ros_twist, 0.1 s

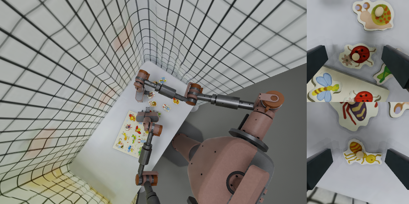R 589 -136 32, 0 -1 -100, -46 89 -1, 78. L 475 -53 34, 19 -29 -94, -83 -56 0, 77. Camera 398 -6 1213, 7 -11 -99, -83 -57 0

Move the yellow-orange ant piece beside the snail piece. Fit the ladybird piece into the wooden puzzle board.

right_twist: {linear: {x: -0.005, y: -0.007, z: -0.011}, angular: {x: 0.01, y: 0.02, z: -0.10}}
right_gripper: {position: 0.078}
left_twist: {linear: {x: 0.000, y: 0.000, z: 0.000}, angular: {x: 0.00, y: 0.00, z: 0.00}}
left_gripper: {position: 0.078}
